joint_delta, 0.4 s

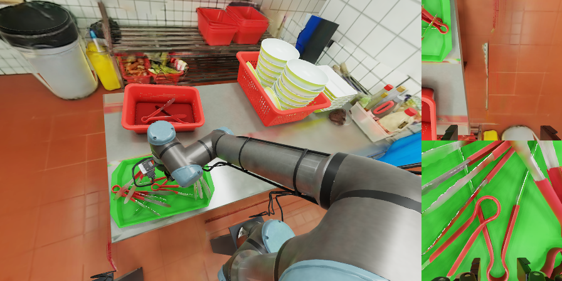R joints 111 -84 126 -131 -90 92, 358 -19 74, 0 0 -100, 94 33 0, 42. L joints 73 -126 111 -102 -82 -16, 373 362 435, 47 0 -88, -1 100 -1, 87. Camera 82 0 776, 47 -31 -83, -32 -93 17

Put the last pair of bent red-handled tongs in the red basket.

R502530514456499503499 L500500500500500500501
